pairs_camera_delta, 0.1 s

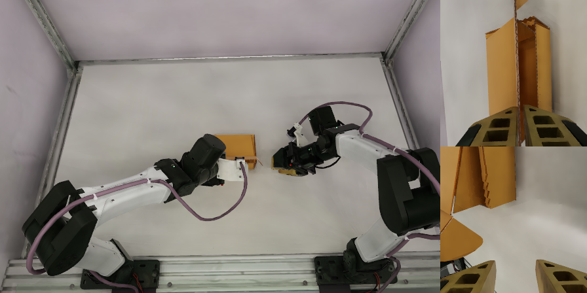R 166 62 963, -68 36 64, 73 33 59, 30. L 6 38 933, 41 -16 90, 2 98 17, 1. Camera 943, -3 -48 -87

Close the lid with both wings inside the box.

R: position x=+0 y=-1 z=-6 rotation rx=+0.2 ry=-0.4 rz=-0.6 grip=+1 | L: position x=+2 y=+3 z=-3 rotation rx=+1.3 ry=+1.5 rz=-1.5 grip=-1
